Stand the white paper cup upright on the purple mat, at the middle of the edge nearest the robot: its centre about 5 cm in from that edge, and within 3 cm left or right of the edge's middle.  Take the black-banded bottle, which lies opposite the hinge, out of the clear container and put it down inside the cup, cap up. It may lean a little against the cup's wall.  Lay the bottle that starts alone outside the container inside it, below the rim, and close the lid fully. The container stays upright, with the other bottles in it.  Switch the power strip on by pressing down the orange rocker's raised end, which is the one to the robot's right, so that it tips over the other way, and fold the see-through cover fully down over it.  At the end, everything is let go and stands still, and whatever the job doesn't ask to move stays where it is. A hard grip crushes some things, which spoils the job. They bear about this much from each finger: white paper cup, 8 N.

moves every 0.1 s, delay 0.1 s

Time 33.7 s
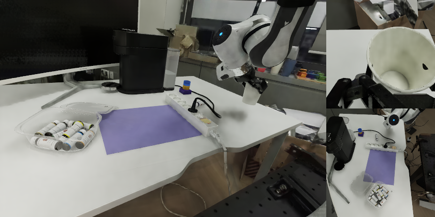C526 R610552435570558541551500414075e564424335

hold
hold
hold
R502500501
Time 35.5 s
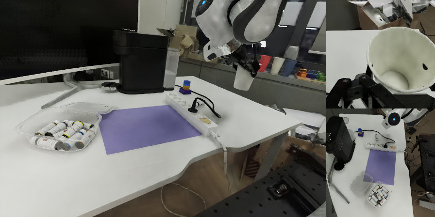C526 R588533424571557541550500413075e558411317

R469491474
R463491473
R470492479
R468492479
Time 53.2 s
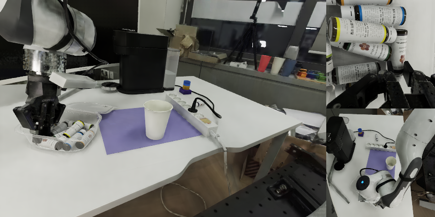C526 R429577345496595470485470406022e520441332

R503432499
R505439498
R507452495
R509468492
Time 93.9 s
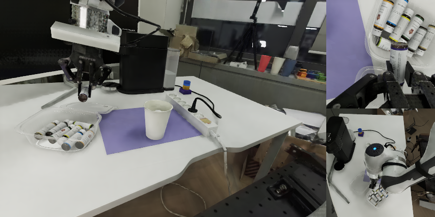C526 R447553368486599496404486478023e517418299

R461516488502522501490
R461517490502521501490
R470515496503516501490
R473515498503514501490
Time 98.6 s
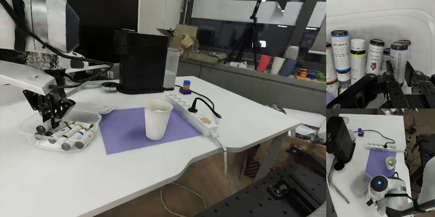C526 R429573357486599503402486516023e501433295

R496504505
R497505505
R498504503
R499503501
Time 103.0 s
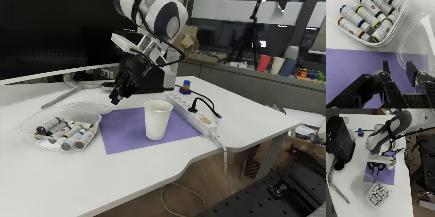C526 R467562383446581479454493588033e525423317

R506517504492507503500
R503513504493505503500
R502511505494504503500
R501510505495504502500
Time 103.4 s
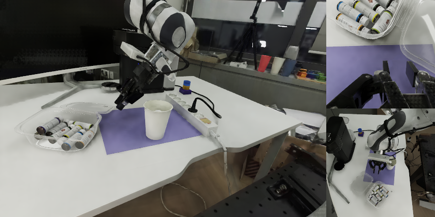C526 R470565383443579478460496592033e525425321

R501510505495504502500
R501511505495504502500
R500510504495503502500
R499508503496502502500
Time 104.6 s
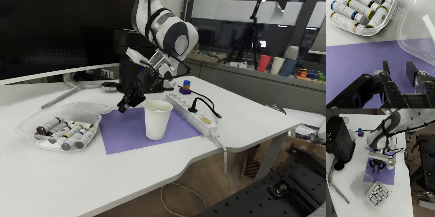C526 R471569385440576477464500593033e525428325

hold
R501499499
R502499499
R502499498
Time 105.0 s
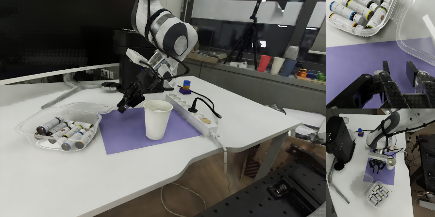C526 R471569385440576477465500594033e525428325

R502499499
R501499499
hold
hold
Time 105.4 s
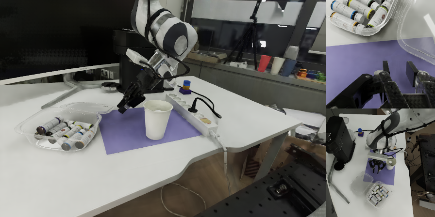C526 R471569385440577476464501593033e525428325

R497505499500501500468
R493511498500501500468
R489518498500501500471
R486524498501501500481
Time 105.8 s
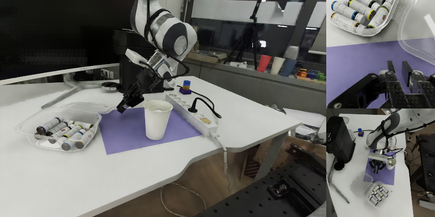C526 R470570384440576475464501593009e524429325

R485527501501501500491
R484529504
R483524505502502501500
R483518506503503501500
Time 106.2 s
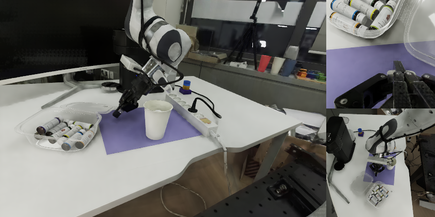C526 R466576382441576474462503593000e522432327

R483512506503503501500
R483508505503502501500
R483506504503502501500
R482506504503503500500
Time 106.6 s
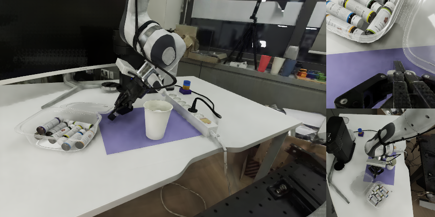C526 R462577382441576474462502593000e521435327

R486507504502503500500
R490508504502503500500
R494505508502503500500
R495503512502503500500
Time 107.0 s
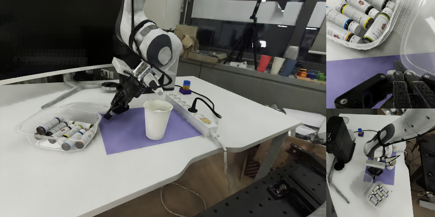C526 R460577382440576474462502593000e520435327

R495499516502503500500
R496497518502503499500
R498494518
R499492517
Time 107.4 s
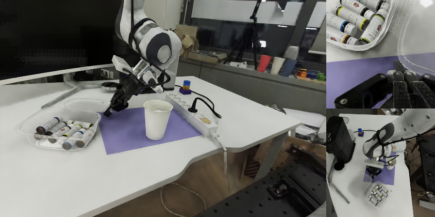C526 R459575385440576476464501593000e520435328

R500488514
R500484511
R500479506
R500473501
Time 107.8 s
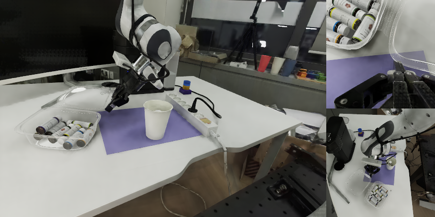C526 R459572390440577477465501594000e521434327

R500469495
R500467490
R501468481
R503469473
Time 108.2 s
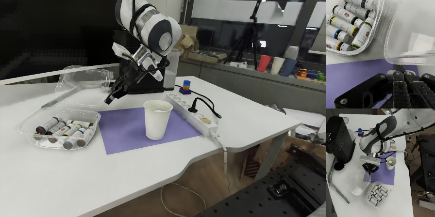C526 R457564391440577478465500594000e523430325

R504474464
R504477459
R503483454
R502488452501500497500
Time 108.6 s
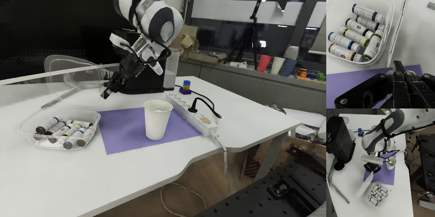C526 R457558382440576476464501593000e525424320

R496492450503501494500
R491494448504501492500
R492494460504502493500
R491495459505502492500
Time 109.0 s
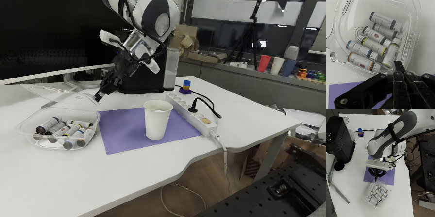C526 R453557370444579476463502593000e526419313

R492497460505502491500
R496498468504501492500
R494502465504501491500
R492505463505501490500
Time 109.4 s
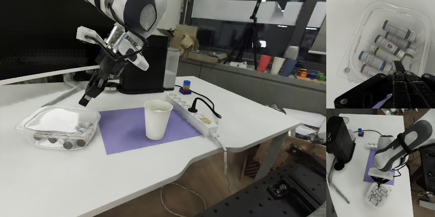C526 R449556360450584479464501593000e524417307

R496505470504501492500
R494507469504501492500
R496508472504501493500
R496508474504501493500
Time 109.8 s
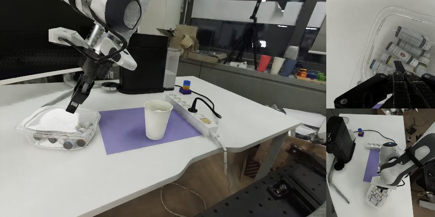C526 R445559352456588482464501593000e522416303

R499507480503501495500
R501510484503501495500
R503512489503501496500
R504514491503501496500
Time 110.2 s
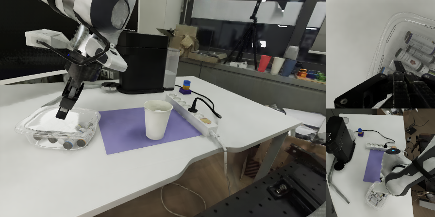C526 R443560347459590483464501593000e521417300

R504516492502500497500
R504517494502500497500
R504517497502501498500
R503516499502501498500
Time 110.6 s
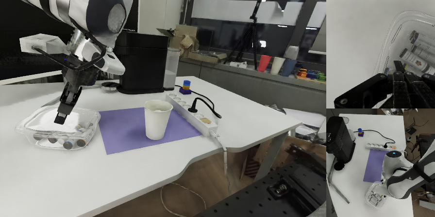C526 R443563345461591483464502593000e519417300

R502516500
R501512500
R499509501
R498507502
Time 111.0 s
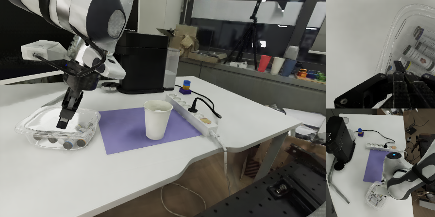C526 R444565344463591483464502593000e518418301

R498506502
R498506502
R498506502
R498506501
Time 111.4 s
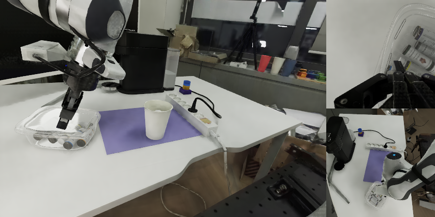C526 R444566345462591484465502594000e518419301

R499504500
R500504500
R500504499
R501504499
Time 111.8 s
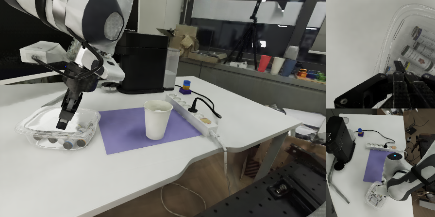C526 R443566345462591485465500594000e518419301

R501504499
R501503499
R501503499
R501503499
R501503499
R501503499
R501490499500500499540
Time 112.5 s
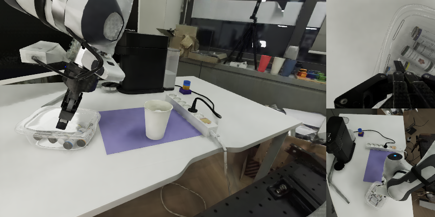C526 R443566345462591485465500594000e518419300

R502476499500500500540
R509456500500500499540
R517438500500500499540
R526421497499500500540
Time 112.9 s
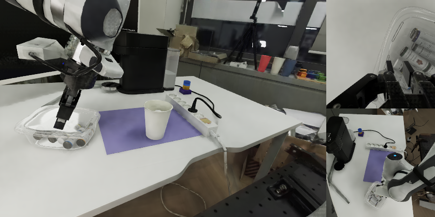C526 R443561347463592487464498593031e521416299

R527433491497500501540
R533431486496500500540
R530451484496500499539
R525467485497500499530
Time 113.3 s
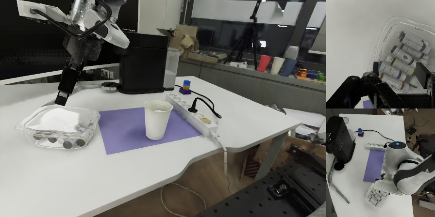C526 R446544348461591488464497593068e531409295

R520480485497500499520
R517489487497500498511
R515491489497500498500
R513491490497500498500
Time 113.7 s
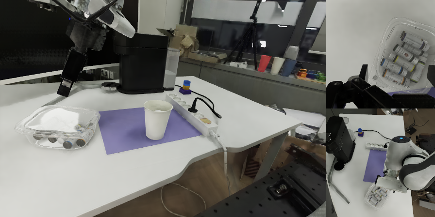C526 R448542346461591487464498593089e536407293

R511489492
R507489495
R504492497
R501496499
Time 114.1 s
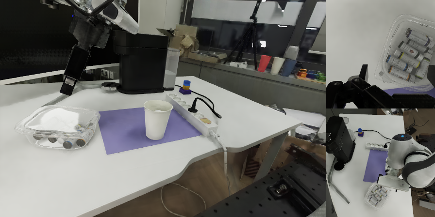C526 R451539345462591485465501593089e538405292

hold
R499503501
R498503502
R498503502
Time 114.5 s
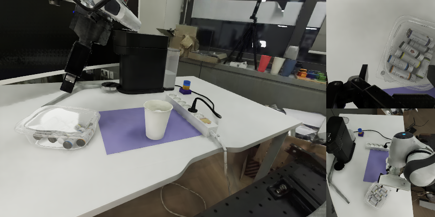C526 R452539344462591485464501593089e540405291

R498503502
R498503502
R498503502
R498503502
R498503502
R497502502
R497501503
R497500503
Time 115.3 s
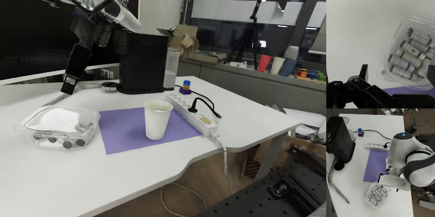C526 R452539344463591485464501593089e539405291

R498499502
R499499501
hold
hold
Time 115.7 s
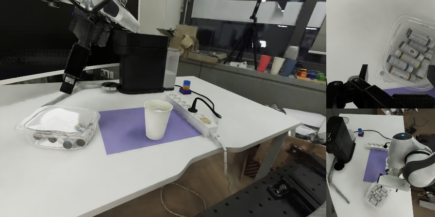C526 R451539345462591485464501593089e539405291

hold
hold
hold
hold
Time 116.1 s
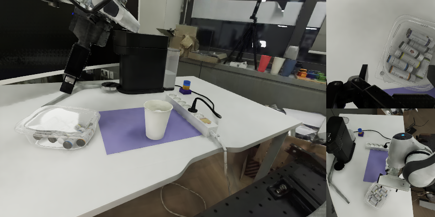C526 R451539345462591485464501593089e539405291

hold
hold
hold
hold
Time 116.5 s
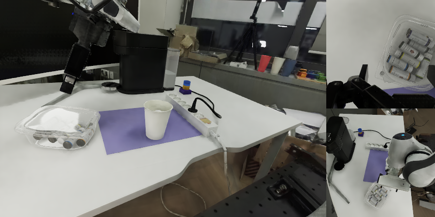C526 R451539345462591485464501593089e539405291

hold
hold
hold
hold
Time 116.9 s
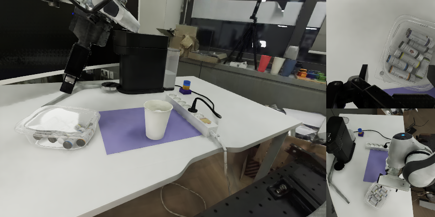C526 R451539345462591485464501593089e539405291

done
